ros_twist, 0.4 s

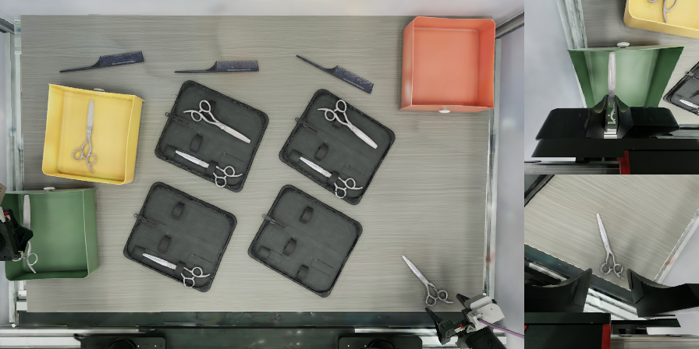R 128 -444 58, 57 28 -77, 43 -90 -1, 69. L 300 487 94, 34 0 -94, 0 -100 0, 11. Camera 450 -5 844, -3 -2 -100, 1 -100 2

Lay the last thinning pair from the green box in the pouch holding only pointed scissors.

right_twist: {linear: {x: 0.000, y: 0.000, z: 0.000}, angular: {x: 0.00, y: 0.00, z: 0.00}}
right_gripper: {position: 0.069}
left_twist: {linear: {x: 0.011, y: -0.215, z: 0.024}, angular: {x: 0.01, y: 0.06, z: -1.36}}
left_gripper: {position: 0.000}
